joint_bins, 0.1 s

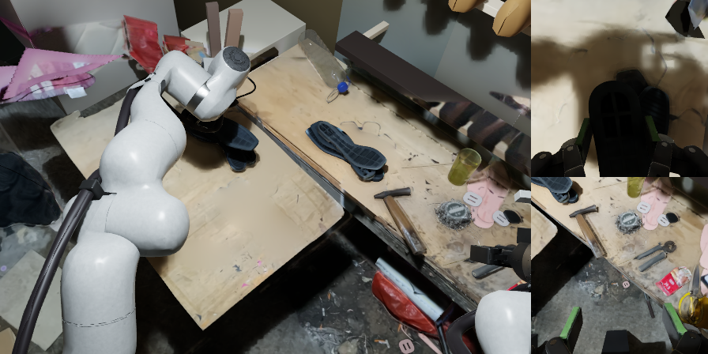R joints -4 -62 -6 -161 -4 125 -5, 346 -364 380, 44 -2 -90, 0 -100 2, 86. L joints 7 52 -18 -68 46 119 -86, 791 320 115, 16 40 -90, 88 -47 -5, 56. Camera -4 43 1206, 49 5 -87, 10 -99 0

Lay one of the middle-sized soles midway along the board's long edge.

129 130 128 128 128 130 128 251 128 128 128 128 128 128 128 52
